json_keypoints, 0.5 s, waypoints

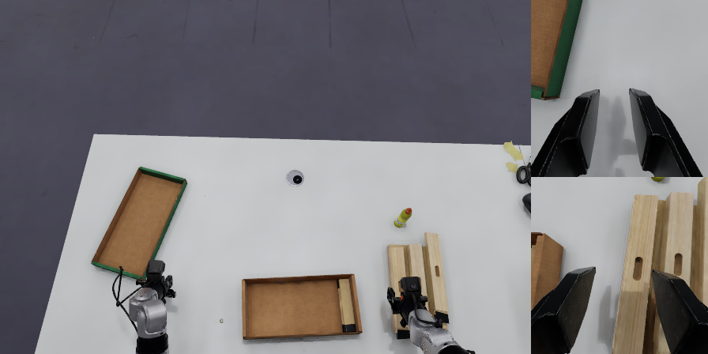R 241 -281 108, 64 0 -77, 4 -100 4, 45. L 278 324 68, 54 -3 -84, -5 -100 0, 24. Camera 42 37 1137, 45 2 -89, 1 -100 -2
{"right": {"points": [164.6, -280.0, 200.3, 240.2, -248.1, 106.8, 242.5, -313.2, 109.2]}, "left": {"points": [212.5, 327.2, 168.7, 276.5, 302.1, 67.8, 278.8, 346.2, 68.0]}}

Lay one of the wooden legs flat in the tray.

{"right": {"points": [158.9, -287.8, 199.0, 238.2, -262.8, 106.4, 232.2, -328.4, 107.0]}, "left": {"points": [212.4, 327.3, 168.9, 276.2, 302.3, 68.0, 278.6, 346.2, 68.1]}}
